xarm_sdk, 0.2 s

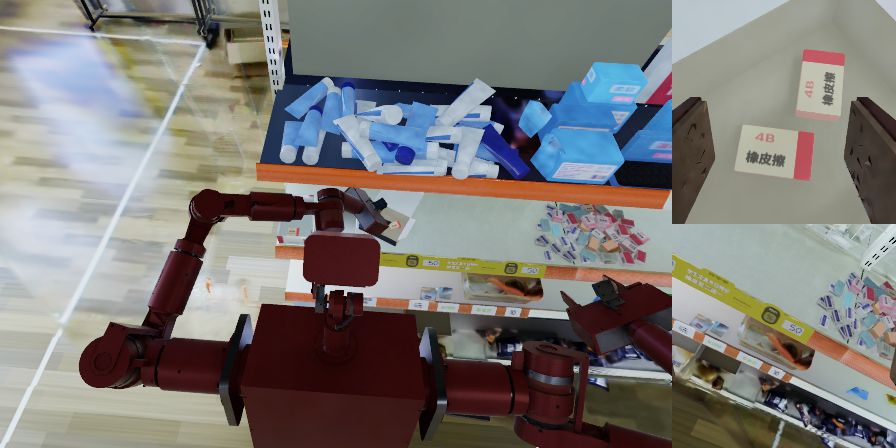R 180 -479 337, 77 1 -64, 31 -88 36, 74. L 520 -114 52, 34 -56 -76, -86 -51 -1, 43. Camera -167 -1 1029, 55 2 -83, 7 -100 2
right.set_servo_cartesian([179.7, -479.4, 337.1, 150.6, -42.4, 40.5])
right.set_gripper_position(850)
left.set_servo_cartesian([520.3, -114.2, 52.5, -179.0, -40.7, -60.0])
left.set_gripper_position(498)

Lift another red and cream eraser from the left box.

right.set_servo_cartesian([179.6, -479.3, 337.3, 150.5, -42.5, 40.5])
left.set_servo_cartesian([518.6, -115.0, 65.0, -177.4, -43.0, -57.0])
left.set_gripper_position(484)
